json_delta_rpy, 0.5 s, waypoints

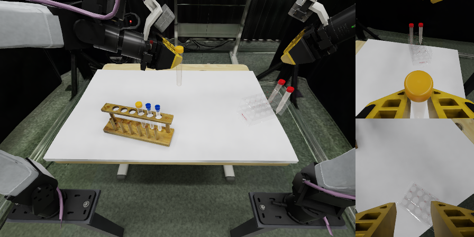R 306 -295 254, 35 55 -76, 85 -53 1, 33. L 288 -6 255, 16 -91 -38, -98 -19 4, 15. Camera -104 -18 466, 66 2 -75, 2 -100 -1

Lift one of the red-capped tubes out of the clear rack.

{"right": {"position": {"x": 17.3, "y": -87.9, "z": -85.3}, "rotation": {"roll": 0.3, "pitch": 0.1, "yaw": -1.3}, "grip": 0.37}, "left": {"position": {"x": -27.6, "y": 134.8, "z": -31.3}, "rotation": {"roll": 0.4, "pitch": -1.3, "yaw": -2.6}, "grip": 0.10}}
